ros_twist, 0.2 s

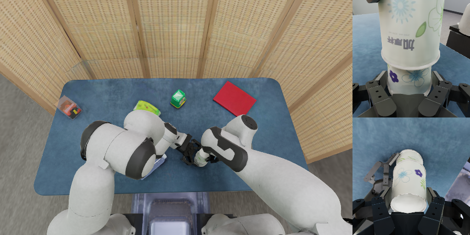R 339 -180 139, -8 33 -94, -97 -24 0, 57. L 342 -168 19, -45 -79 -42, -87 49 1, 73. Camera 78 -19 1041, 45 -1 -89, 0 -100 2

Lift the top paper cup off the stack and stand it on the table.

right_twist: {linear: {x: 0.002, y: 0.001, z: 0.147}, angular: {x: 0.00, y: 0.00, z: 0.00}}
right_gripper: {position: 0.057}
left_twist: {linear: {x: 0.000, y: 0.000, z: 0.000}, angular: {x: 0.00, y: 0.00, z: 0.00}}
left_gripper: {position: 0.073}
